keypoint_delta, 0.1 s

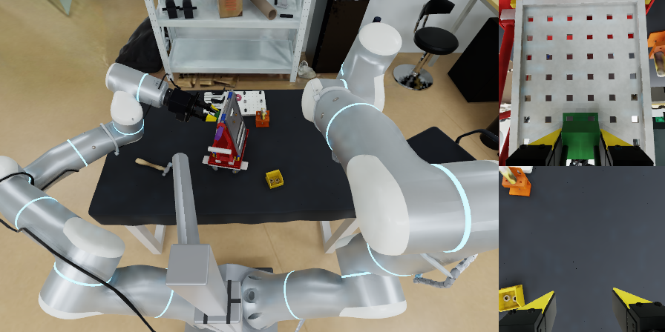R 292 715 632, -3 99 17, 98 0 18, 48. L -117 744 711, 93 31 -18, 20 -1 98, 30. Camera 965, 1 84 55, 100 -2 0

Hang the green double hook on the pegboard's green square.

R500500500495500500504500501 L498522497501473470513472528
